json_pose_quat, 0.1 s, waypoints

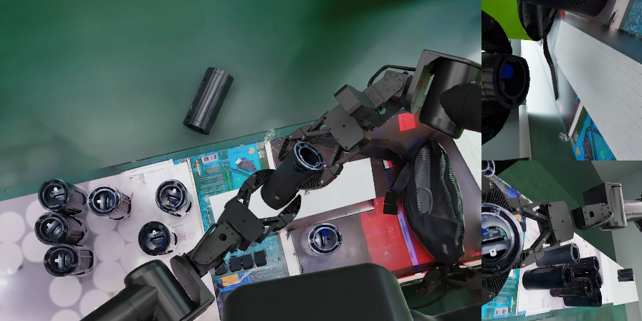R 288 -100 182, -33 85 -42, 94 27 -21, 62. L 271 -81 125, 43 -80 -41, 87 48 -4, 63. Camera 156 39 1206, 17 -5 -98, -26 -97 0
{"right": {"position": [0.288, -0.100, 0.182], "rotation": [0.478, -0.551, -0.636, -0.251], "gripper": 0.062}, "left": {"position": [0.271, -0.081, 0.125], "rotation": [0.457, 0.417, 0.730, -0.290], "gripper": 0.063}}

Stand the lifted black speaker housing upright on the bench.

{"right": {"position": [0.289, -0.099, 0.182], "rotation": [0.481, -0.550, -0.633, -0.256], "gripper": 0.030}, "left": {"position": [0.270, -0.080, 0.126], "rotation": [0.457, 0.418, 0.730, -0.290], "gripper": 0.088}}
